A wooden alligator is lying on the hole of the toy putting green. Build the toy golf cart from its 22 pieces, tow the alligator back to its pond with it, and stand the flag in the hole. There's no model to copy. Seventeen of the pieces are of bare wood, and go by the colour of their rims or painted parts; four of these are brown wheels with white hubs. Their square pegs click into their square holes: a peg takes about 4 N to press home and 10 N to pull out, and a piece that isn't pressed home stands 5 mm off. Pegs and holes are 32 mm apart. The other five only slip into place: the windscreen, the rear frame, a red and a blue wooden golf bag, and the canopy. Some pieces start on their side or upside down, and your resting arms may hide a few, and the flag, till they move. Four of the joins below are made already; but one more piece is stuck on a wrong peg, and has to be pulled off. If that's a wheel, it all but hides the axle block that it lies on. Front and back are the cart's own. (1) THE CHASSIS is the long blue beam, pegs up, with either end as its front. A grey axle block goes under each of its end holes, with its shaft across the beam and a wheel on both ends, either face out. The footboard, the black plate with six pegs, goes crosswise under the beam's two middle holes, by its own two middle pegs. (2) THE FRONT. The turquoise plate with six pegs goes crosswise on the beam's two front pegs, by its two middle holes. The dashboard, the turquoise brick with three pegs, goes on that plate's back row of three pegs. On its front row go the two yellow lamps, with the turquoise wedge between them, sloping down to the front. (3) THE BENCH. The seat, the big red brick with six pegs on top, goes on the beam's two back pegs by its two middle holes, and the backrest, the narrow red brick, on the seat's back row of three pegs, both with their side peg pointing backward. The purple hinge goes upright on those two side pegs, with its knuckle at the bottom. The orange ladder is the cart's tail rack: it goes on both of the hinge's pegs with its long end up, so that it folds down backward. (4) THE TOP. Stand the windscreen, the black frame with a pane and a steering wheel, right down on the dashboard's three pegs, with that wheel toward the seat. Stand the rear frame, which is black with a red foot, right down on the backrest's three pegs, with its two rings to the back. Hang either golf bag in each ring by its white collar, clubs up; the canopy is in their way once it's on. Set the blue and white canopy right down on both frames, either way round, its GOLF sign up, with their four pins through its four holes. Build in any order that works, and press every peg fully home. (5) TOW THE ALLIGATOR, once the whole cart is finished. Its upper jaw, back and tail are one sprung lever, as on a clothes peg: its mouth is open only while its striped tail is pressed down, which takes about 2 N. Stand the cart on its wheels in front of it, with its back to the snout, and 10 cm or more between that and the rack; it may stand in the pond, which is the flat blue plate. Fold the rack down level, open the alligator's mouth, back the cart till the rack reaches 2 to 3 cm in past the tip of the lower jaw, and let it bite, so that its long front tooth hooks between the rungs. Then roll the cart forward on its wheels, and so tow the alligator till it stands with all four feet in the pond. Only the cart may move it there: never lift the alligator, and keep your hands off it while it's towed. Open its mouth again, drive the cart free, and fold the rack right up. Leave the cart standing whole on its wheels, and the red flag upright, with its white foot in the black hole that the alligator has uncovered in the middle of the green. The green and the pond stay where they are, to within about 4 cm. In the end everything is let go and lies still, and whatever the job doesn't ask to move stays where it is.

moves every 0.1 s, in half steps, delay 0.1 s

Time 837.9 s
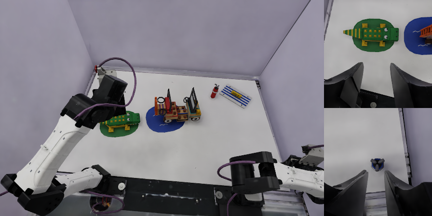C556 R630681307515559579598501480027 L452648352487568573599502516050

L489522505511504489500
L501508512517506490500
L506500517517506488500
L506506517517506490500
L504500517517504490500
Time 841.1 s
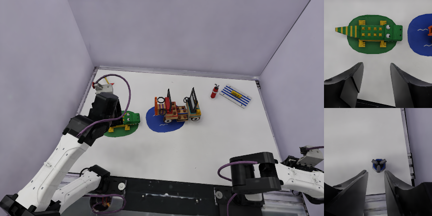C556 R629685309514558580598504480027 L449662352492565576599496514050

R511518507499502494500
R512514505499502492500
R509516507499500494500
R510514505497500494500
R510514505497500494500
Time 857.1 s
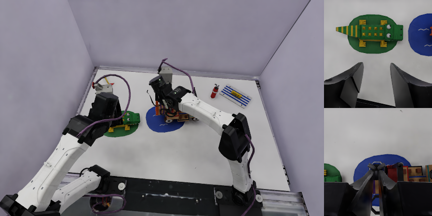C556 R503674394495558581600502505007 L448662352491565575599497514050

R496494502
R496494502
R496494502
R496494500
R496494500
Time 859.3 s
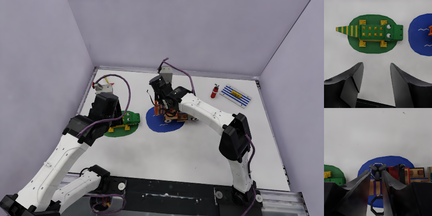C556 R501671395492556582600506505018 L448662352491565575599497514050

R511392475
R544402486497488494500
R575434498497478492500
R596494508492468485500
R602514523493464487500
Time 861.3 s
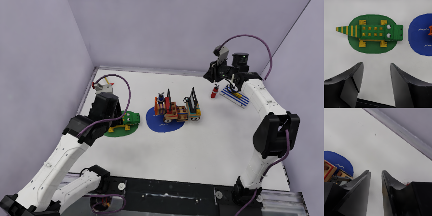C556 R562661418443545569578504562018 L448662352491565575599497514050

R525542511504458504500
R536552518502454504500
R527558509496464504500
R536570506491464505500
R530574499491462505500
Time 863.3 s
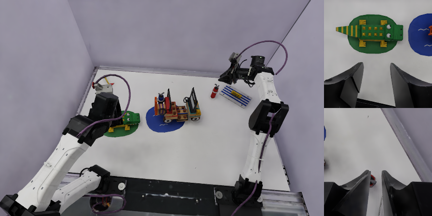C556 R585679430422541547549493587018 L448662352491565575599497514050

R482530476486490515500
R482530476486490515500
R482528478486490515500
R484530478487492513500
R490528483487494511500
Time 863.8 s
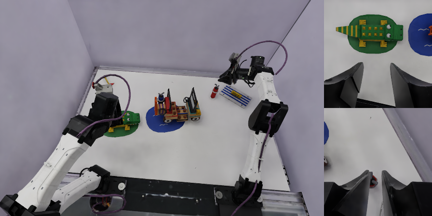C556 R583680428419539544547497588018 L448662352491565575599497514050

R493522489491496507500
R497512494496498504500
hold
R502494500
R502492502
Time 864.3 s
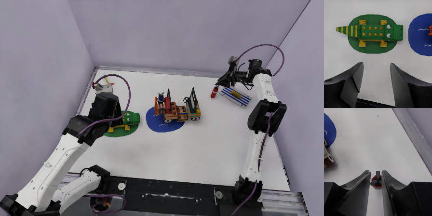C556 R582684426417538541545503589018 L448662352491565575599497514050

R502492502
R502492502
R502492502
R502492502
R500492502
R500492502
R502492502
R496508504502498498509
R493518505502496498509
R491528507502494498506
R493530507
R493534507
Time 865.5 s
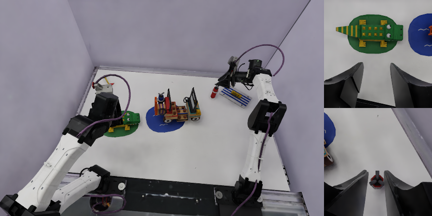C556 R582684427417538541544501590026 L448662352491565575599497514050

R491536507
R489536509
R487540509
R485546507
R483546506494496501500
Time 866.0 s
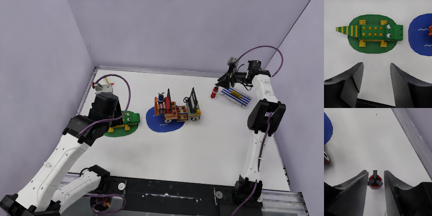C556 R583686427417538541544499590026 L448662352491565575599497514050

R481542504494496501500
R483534504494498501500
R483524504
R485518505
R486520503
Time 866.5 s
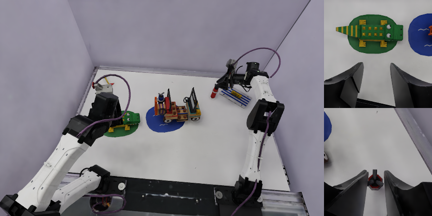C556 R582689428417538540544500590026 L448662352491565575599497514050

R486520503
R488520503
R492520501
R498516500
R502506500
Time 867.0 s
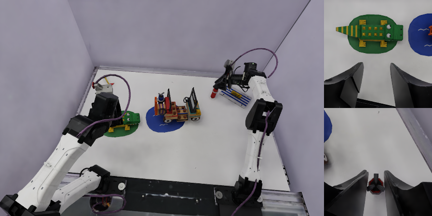C556 R580692428416539539542501591026 L448662352491565575599497514050

R504498500
R504498500
R504498500
R504498500
R504498500
R504498500
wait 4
R502498500502500500473
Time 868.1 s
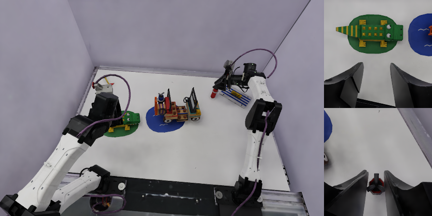C556 R580692428416539539543502590026 L448662352491565575599497514050

R502498500502500500473
R500498500502500500484
R500498500500500500494
R500498498500498500493
R500498498500498500493
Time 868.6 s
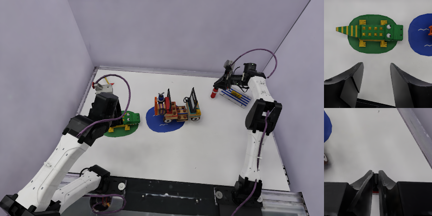C556 R580692428416538539543502590007 L448662352491565575599497514050

hold
hold
R498474498
R498450500502500500493
R498426498504500500493
R495418493506502501493
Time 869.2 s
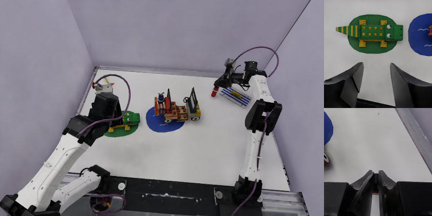C556 R580686428416538539543500590007 L448662352491565575599497514050

R489412489506504501493
R484408484506506503493
R478388480510510503493
R472370483516512502493
R465364486520514500493
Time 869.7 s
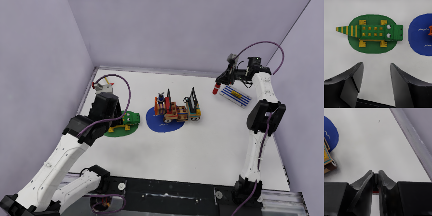C556 R579676425417537542546502589007 L448662352491565575599497514050

R459368492522514500493
R457382489518516502493
R457392489516520504493
R459394488516522504493
R459392486518524504493
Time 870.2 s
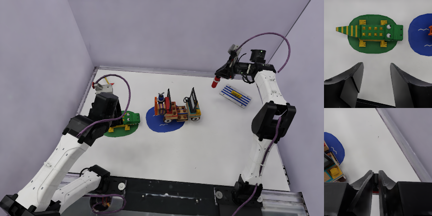C556 R572659422420534550552497585007 L448662352491565575599497514050

R457386485518524504493
R455386483517526506493
R454390483517526508493
R452398479515528508493
R452400479515530510493
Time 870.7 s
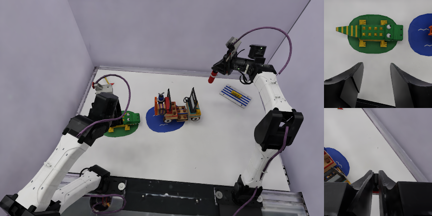C556 R563645417426530560562495579007 L448662352491565575599497514050

R452402477515532510493
R452404475515534512493
R452404475515534512493
R453408473513536513493
R453412473512538515493
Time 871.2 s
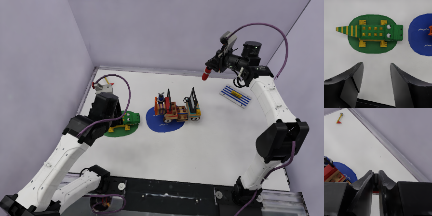C556 R551633411434527570572495569007 L448662352491565575599497514050

R451420471510540515493
R451424469508542517493
R451428469508544517493
R453436467506546517493
R456448463504548517493
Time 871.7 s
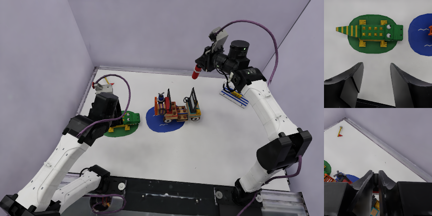C556 R537625404445524580582498557007 L448662352491565575599497514050

R458458463500550518493
R462470462498550518493
R464476462498552516493
R468480462498552516493
R468482464498552516493
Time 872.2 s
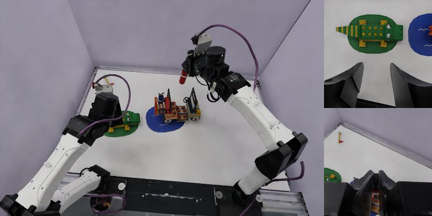C556 R522626395461527588592503540007 L448662352491565575599497514050

R469490469499552514493
R468498475499552514493
R468522481497550510493
R470536481495548508493
R476542483495544506493
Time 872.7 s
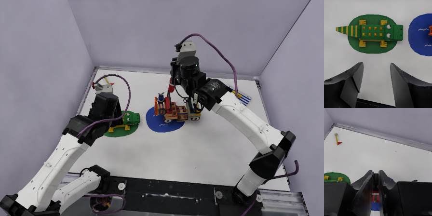C556 R511631387478532592598505521007 L448662352491565575599497514050

R478542484495542506493
R484542484497538506493
R485546486500536504493
R495528491502530504493
R500528498504526504493
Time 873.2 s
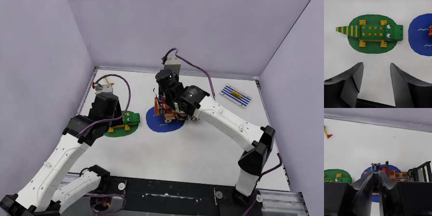C556 R504643383493539592600503507007 L448662352491565575599497514050

R504526500504522504493
R502524500506520505493
R502520500506516503493
R502530500504514500493
R502532502506512501493
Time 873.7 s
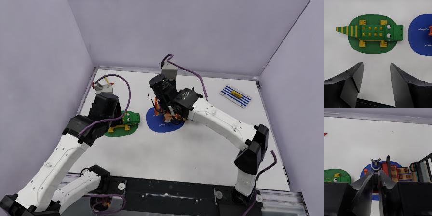C556 R504648382497541591600503502007 L448662352491565575599497514050

R502530504506512501493
R500524504508512503493
R497512506510512505493
R497510506511512507493
R497512506511512507493
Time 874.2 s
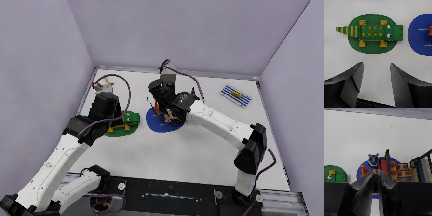C556 R505654382499543590600501501007 L448662352491565575599497514050

R499510506510512505493
R499500506512512505493
R499494506511510507493
R499494506511510507493
R499494506510510505493
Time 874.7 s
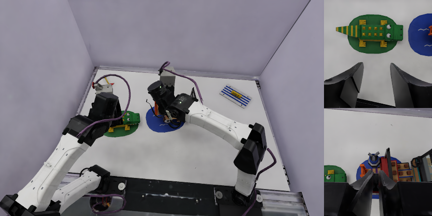C556 R504656382499543590600501501007 L448662352491565575599497514050

R499492506510510505493
R499490506512510505493
R500492504510510505493
R500496504508508505493
R502500502504506502493
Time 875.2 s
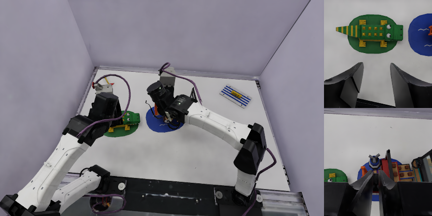C556 R504655382501539592600503498007 L448662352491565575599497514050

R504502502
R502506500
R502506500
R500504500
hold
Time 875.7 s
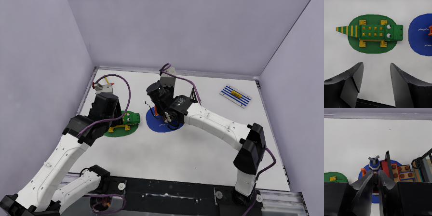C556 R504655382503538592600504495007 L448662352491565575599497514050

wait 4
R498508500498498498493
R498516502496498496493
R498518502
R498522502496498496493
R498520502496498496493
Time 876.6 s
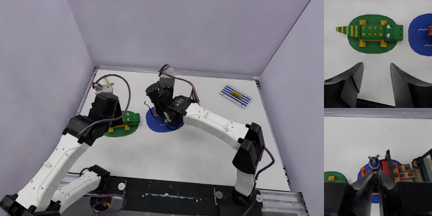C556 R504657383503539592600502495007 L448662352491565575599497514050

R498520502496498496493
R496522502496498496493
R496524504496498496493
R498518502
R498514502
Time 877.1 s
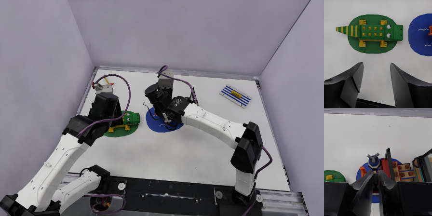C556 R504659383504540592600501495007 L448662352491565575599497514050

R498514502
R498514502
R498514502
R498516502
R498514502
R498514502
R498514500
R500514500
R500514500
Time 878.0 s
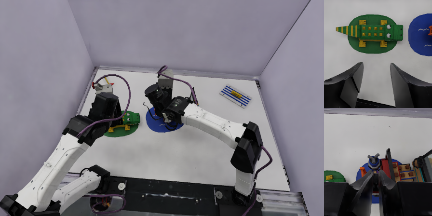C556 R503659383503539592600501496007 L448662352491565575599497514050

R500512500
R500512498
R500512498
R500512498
R500510498
R500510496
R500510498
R500510496
R500510498
R500508498
R502484500
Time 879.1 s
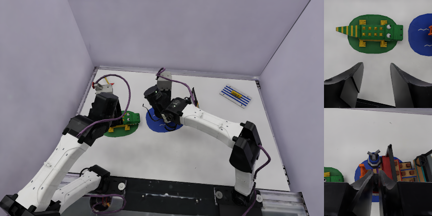C556 R503667383504544590600496498007 L448662352491565575599497514050

R504450500509502507493
R506444501509504509493
R506446503509504509493
R500500500500500500493
R500500500
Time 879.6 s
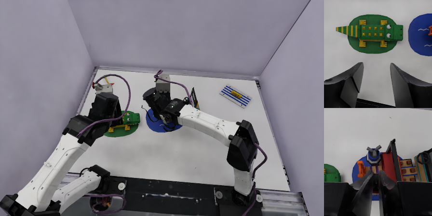C556 R503667383504545589600496497007 L448662352491565575599497514050

R500504500
R500504500
R500506500
R502512498505502507493
R506518497513502513493
R506524497513502513493
R502520500513502511493
